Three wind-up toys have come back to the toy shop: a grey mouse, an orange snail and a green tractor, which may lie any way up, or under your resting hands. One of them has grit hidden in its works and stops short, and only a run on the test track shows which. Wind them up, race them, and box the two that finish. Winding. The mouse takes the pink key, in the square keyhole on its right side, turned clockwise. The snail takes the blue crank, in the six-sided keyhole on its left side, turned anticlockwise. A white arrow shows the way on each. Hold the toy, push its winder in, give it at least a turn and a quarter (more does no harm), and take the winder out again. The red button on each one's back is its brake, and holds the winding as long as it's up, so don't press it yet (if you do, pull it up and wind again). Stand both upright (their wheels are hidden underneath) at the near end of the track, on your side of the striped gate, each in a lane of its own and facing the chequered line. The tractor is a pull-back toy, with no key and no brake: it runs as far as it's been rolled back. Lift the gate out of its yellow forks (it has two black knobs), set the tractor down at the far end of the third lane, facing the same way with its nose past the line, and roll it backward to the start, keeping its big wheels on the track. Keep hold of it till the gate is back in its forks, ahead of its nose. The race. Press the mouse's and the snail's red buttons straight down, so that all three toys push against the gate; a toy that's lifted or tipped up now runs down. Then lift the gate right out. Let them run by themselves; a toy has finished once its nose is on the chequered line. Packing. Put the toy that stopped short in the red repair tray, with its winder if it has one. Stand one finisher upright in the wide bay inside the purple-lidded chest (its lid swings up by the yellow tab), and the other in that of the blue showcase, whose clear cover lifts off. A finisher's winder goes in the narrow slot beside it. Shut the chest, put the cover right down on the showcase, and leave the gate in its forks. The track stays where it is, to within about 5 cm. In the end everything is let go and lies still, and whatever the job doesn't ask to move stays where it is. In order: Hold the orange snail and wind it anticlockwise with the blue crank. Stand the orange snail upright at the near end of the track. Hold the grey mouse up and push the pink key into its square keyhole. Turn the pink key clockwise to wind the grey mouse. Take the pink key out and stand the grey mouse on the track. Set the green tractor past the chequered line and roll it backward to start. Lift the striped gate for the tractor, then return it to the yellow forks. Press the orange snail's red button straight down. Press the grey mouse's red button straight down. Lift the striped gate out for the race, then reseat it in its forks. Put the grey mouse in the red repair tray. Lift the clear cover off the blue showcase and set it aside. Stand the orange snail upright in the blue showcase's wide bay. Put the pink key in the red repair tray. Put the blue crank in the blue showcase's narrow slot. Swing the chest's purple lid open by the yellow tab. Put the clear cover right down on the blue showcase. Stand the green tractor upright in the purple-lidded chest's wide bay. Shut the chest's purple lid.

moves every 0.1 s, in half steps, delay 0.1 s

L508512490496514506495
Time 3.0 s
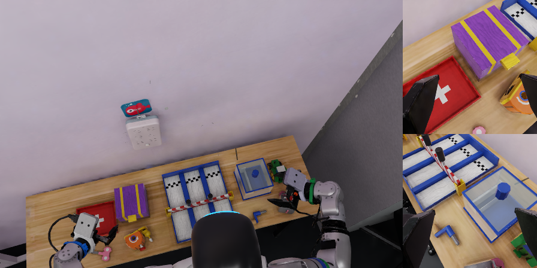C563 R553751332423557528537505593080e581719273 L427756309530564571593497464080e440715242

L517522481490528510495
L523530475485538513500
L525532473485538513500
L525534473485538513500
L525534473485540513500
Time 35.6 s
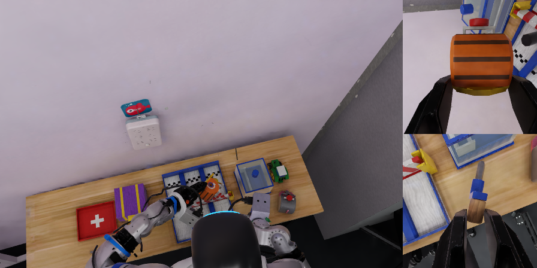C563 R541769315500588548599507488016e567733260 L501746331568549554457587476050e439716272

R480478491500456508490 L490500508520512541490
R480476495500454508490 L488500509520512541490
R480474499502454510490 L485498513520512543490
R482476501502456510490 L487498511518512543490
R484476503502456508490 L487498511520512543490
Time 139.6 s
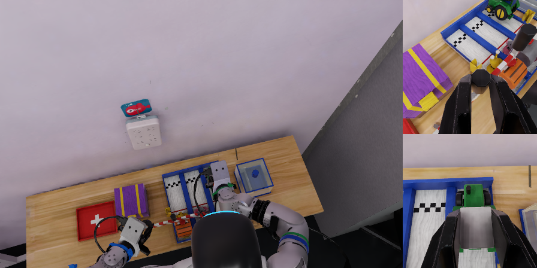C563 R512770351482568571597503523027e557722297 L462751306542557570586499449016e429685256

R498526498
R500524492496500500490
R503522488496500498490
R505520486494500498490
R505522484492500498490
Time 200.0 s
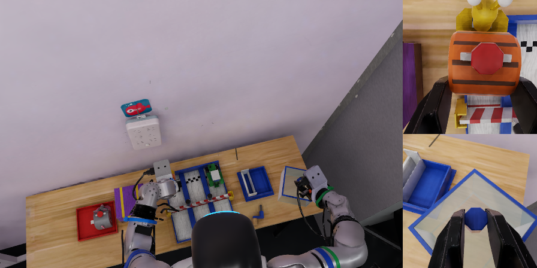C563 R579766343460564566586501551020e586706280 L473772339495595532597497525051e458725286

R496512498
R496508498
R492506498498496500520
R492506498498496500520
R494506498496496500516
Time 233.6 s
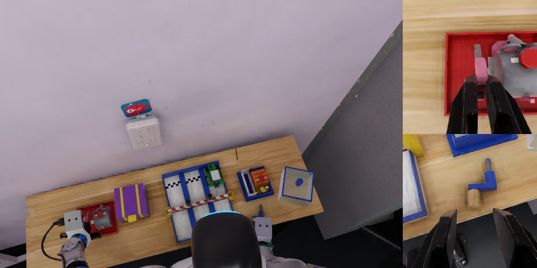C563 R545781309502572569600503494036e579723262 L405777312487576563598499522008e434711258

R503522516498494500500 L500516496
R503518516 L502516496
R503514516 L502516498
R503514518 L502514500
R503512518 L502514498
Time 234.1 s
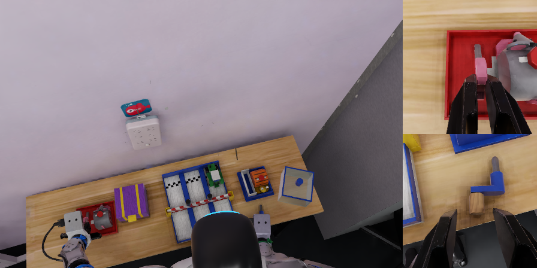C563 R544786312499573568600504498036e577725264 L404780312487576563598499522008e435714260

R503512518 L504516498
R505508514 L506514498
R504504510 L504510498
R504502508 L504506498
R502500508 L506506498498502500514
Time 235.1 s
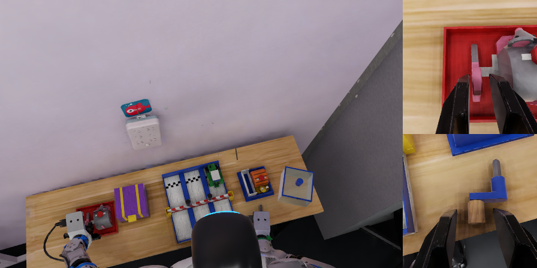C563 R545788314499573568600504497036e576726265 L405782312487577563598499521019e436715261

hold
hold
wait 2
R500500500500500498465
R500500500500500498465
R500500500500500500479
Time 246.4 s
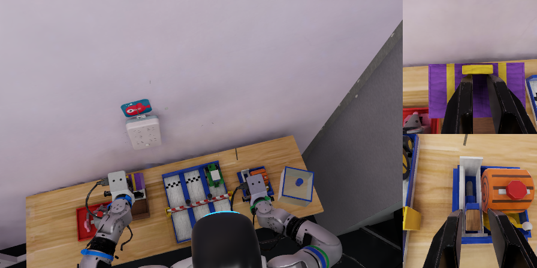C563 R543777341489570570597492523025e576719283 L439756341487562577598498518013e435713264

L492488508
L492488508
L492488508
L494488508
L496490508
L498490506
L498492506
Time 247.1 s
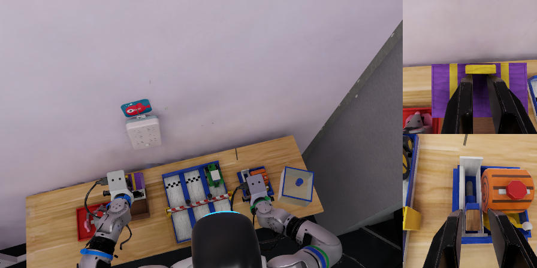C563 R543777341489570570597492523025e576719283 L438756342486562577598499519013e435713264

L500494504
L500496504
hold
hold
hold
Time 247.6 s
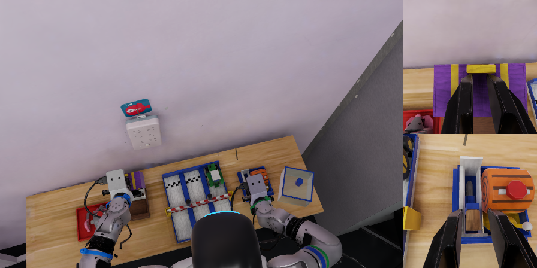C563 R543777341489570570597492523025e577718283 L438755342486561578598498519013e435713263

hold
R509474488500504500500 L511490480498504502500
R517448477 L522480463498510502500
R513452475498504502500 L526482465498510502500
R523456481500510506517 L539492476496518502540
R543454488500518506517 L549502480494526504540
R544458494502518504509 L543510480492524506533
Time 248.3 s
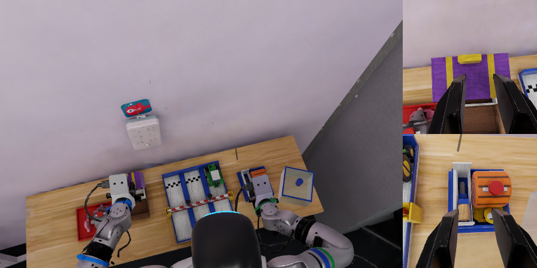C563 R547768338492570571598492519036e582713280 L442751338490561579599501512036e433710260

R548468496504522508500 L549520478490528506514
R564482495506528508500 L553522478490530508500
R566486497506526506500 L549520480490528508500
R564488501508526506500 L551520482490530510500
R574492501508528506500 L553522480490532510500
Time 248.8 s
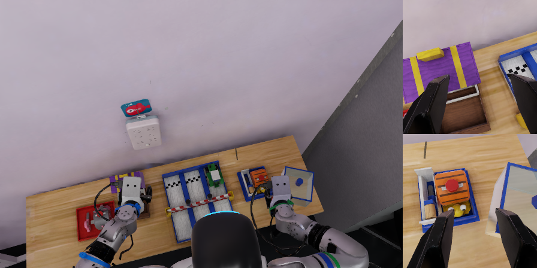C563 R560763336502568573600496501041e587707275 L452752335503564577600505492059e433709261

R572496499506526504500 L547520482490528508500
R574490501508528504500 L547522482490530508500
R580486500508530506500 L553522484490532510500
R574488497506528504500 L547522484490528510500
R546490502504516502500 L553526486488532509500
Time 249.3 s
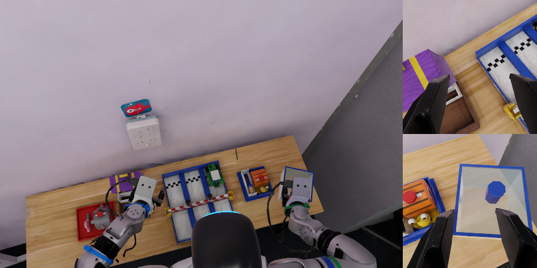C563 R575762335514565574598500481041e589704271 L463754334516567572595510470059e433709265

R522494503502508500500 L563528487488538509500
R514498499 L570530491485542511500
R512498499 L566534491485542513500
R512498499 L564534497485542513500
R510500498 L562536499485542515500
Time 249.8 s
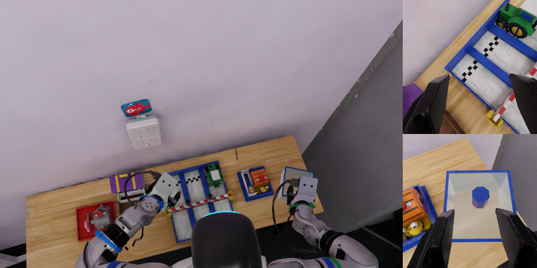C563 R578761336516564575597502477041e589703271 L478756335531572562581513443059e436711275

R508500498 L562534505485542515500
R506500498 L562534509485542515500
L559534513485540515500
L555534517485540517500
L549532520487538515500
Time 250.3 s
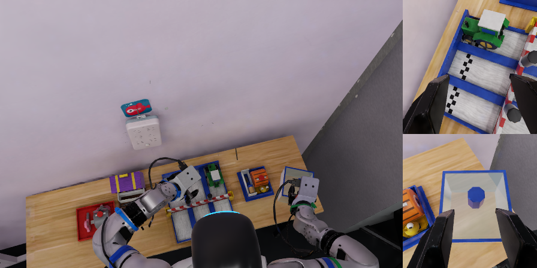C563 R579761336517564574597501476041e589703270 L495760340544579543555514418059e446711290

L541530518489532514500
L533524516491526512500
L518518509494516510500
L514514509496514508500
L516510507496514506500
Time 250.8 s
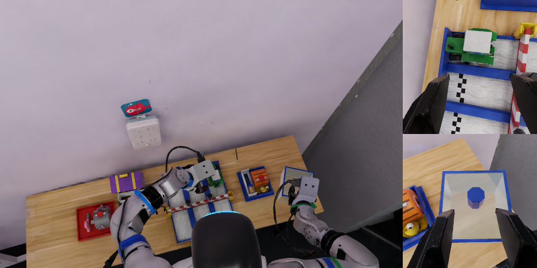C563 R579761336517564574597501476041e589703270 L502764344546583531539513409059e455709299

L520508509498514506500
L516508509498512506500
L514508507498512506500
L514506509498510506500
L514506509498510506500
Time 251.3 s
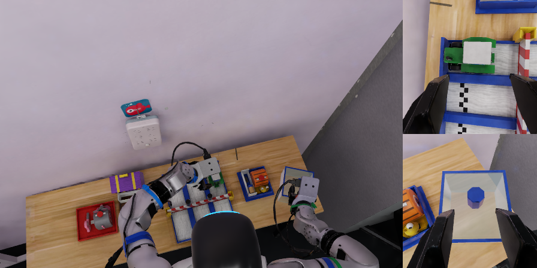C563 R579761336517564574597501476041e589703270 L506765346546585525531512406059e460708301

L512506507498510504500
L506506504500506504500
L504504500
L504502498
L504500498
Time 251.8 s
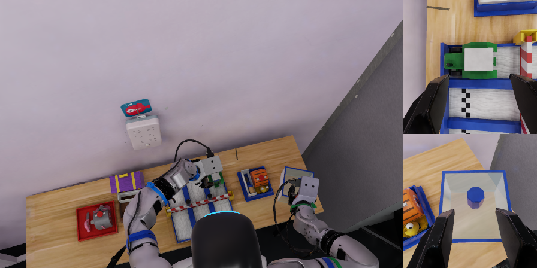C563 R579761336517564574597501476041e589703270 L507765347546586523527511404059e463708303

L504502498
L504502498
hold
hold
hold
hold
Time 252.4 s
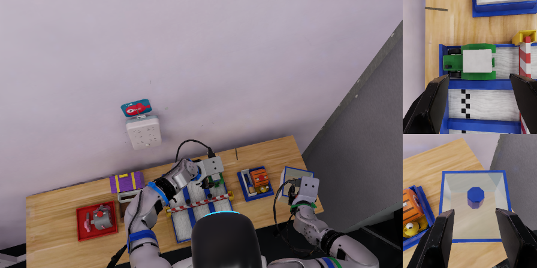C563 R579761336517564574597501476041e589703271 L508766346546586522526511404059e464708303

R503510512 L508518504
R507516522 L516532509
R507518522 L516534511
R505520516 L506534510
R501518516500498498500 L502530508
R499514516 L504528506
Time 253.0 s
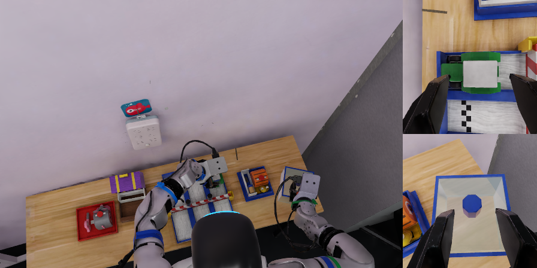C563 R582764339519564574597501475041e588706272 L512771348546586523526512404059e470710303

R499510512 L500522506
R497510512 L498514502
R497512514 L496506502
R497512514
R497512514 L498504500
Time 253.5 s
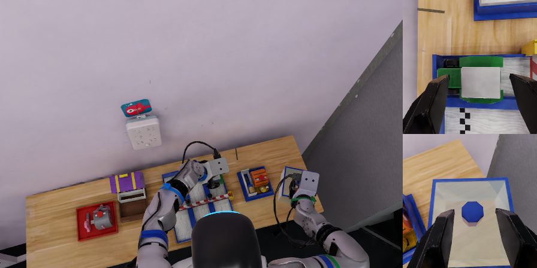C563 R582767342519564575597501475041e587708274 L512774349546586523526511404059e475711303

R496506510
R494504506
R494500502500498500460
R494498502500498500460
R492500502500498502474
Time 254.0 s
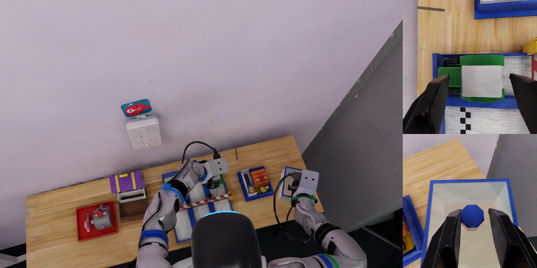C563 R583768343519564574597501475020e586710275 L512774349546586523526512404059e475712303

R494500502500498500481
R494500502500498500481
R494500502500498500481
R494500502
R494500502
R496500502
hold
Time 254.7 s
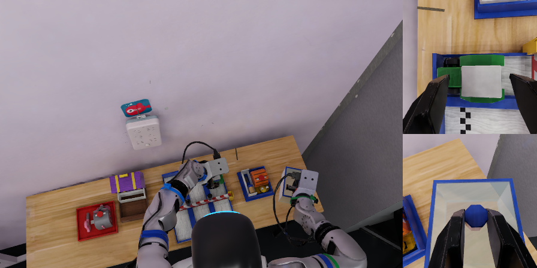C563 R582768343519564574597500475020e586710275 L512774349546586523526512404059e475712303

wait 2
L500500500500500500460
L500500500500500500460
L500500500500500500460
L500500500500500500468
L500500500500500500467
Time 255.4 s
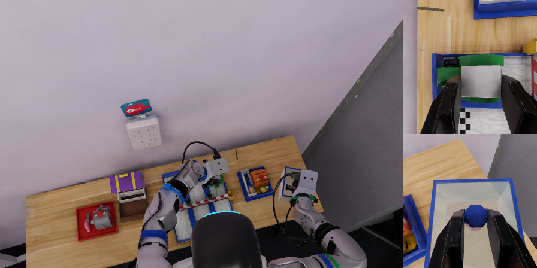C563 R582768343518564575597501476020e586709275 L512774349546586523526512404034e475711303

L500500500500500500467
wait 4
R498468500 L500470496500498498490
R496436500500498500490 L500440494500496494490
R486402503502496502490 L507416484505490480490
R480386507504494502490 L517410473507486468490
R462388508502488504490 L520410467510480460490
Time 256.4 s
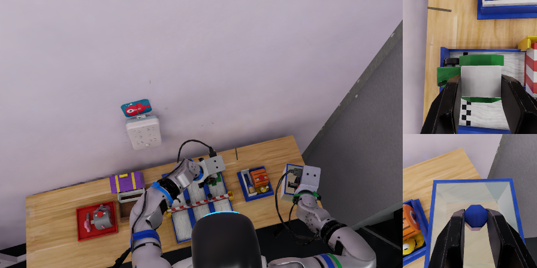C563 R581757343517564574598499478020e589701274 L509766348547584526531511406034e465710302

R451394510500484504490 L520414465510478458490
R433420515502478504490 L511422472512474461490
R425442517502474502490 L503430480514474463490
R441468513502478502490 L505444488511480470490
R441484515502476500490e497530512 L496452494511478474490
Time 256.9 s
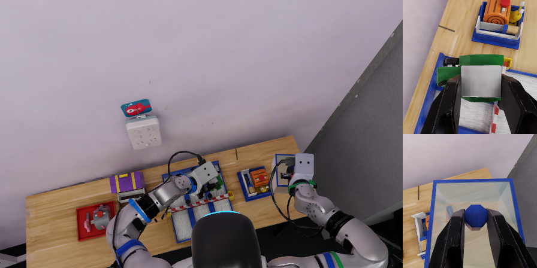C563 R568739345503565576600501496020e589691276 L509754339561569540551505414034e450714292

R433494517502474500490e493544520 L490458492511474474490
R437490519504474500490 L486466491511476476490
R451502522504478494490 L486466493511474476490
R449524520504478496490 L484466495513472475490
R453530516502480498490 L482472493509474478490
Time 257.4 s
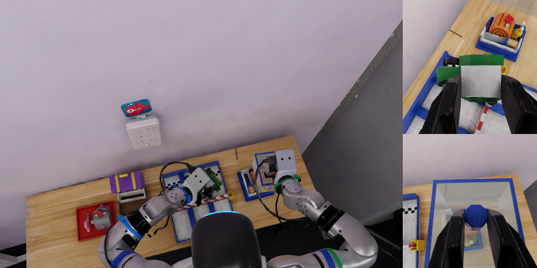C563 R554741348489565575599502513020e588698279 L506751336561560553565500424034e445718283

R475544511502488496490 L480472495509474480490
R483556511504492498490 L478472497509472480490
R485558511506494500490 L474478493507472482490
R498532510506498498490 L466478492507466482490
R504506510506500498490 L459476488505460482490
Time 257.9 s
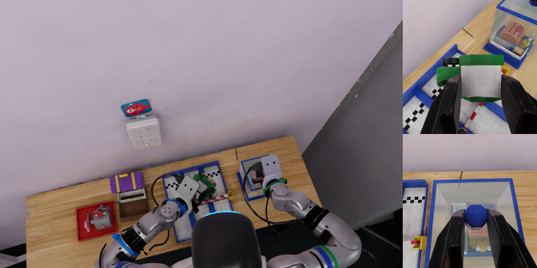C563 R547755349482567572597501523020e584708283 L500751332553552567581492442034e443721271

R502492508 L451478486501456482490
R498490508 L447476488499456484490
R498490506 L440478489497456486490
R498490506 L439480487493456488490
R498490506 L433482487488456491490
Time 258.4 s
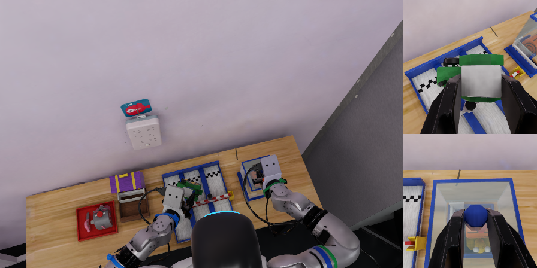C563 R548755349482566573597500523020e583709283 L489750329535552578594483469034e442722261

R498492504 L431484487484458495490
R500494504 L425488486478460499490
R500496502 L423492484474464503490
L419498484470468507490
L417502484467472511490
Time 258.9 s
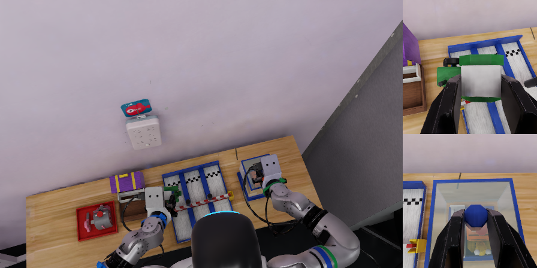C563 R547754350482565574597501523020e583709283 L471749326509566574598482505034e439718257

L418516488465478514490
L418530490465482516490
L440528491473488513490
L442536491477492515490
L446542493477496517490
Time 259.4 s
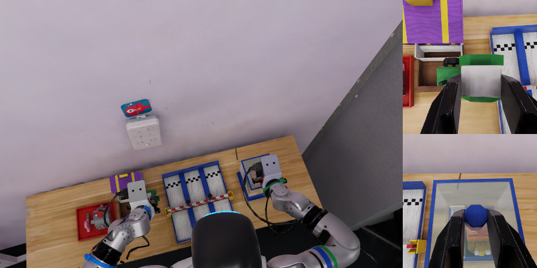C563 R548754350482565574597501523020e583708283 L457753325494580559598494518034e435713261

L444546493477496519490
L458530494485496515490
L466526498489498512490
L474524505494500510490e510516508
L474524509494500510490e512518511
